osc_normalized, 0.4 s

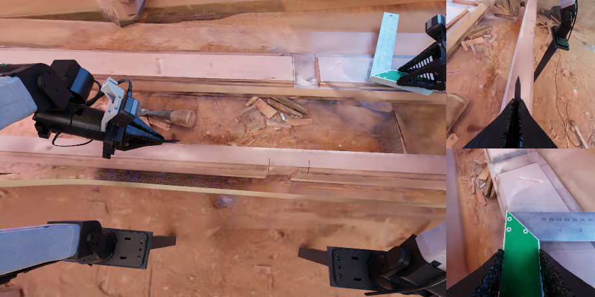R 410 -352 148, 13 69 -71, 91 -36 -18, 40. L 217 177 158, -1 -88 -47, -98 -9 19, 6. Camera 46 12 569, 36 7 -93, 8 -100 -4

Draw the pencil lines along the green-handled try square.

[-0.032, 0.274, 0.017, -0.001, 0.020, 0.102, 1.00, 0.244, -0.091, 0.003, 0.009, 0.384, 0.276, 1.00]
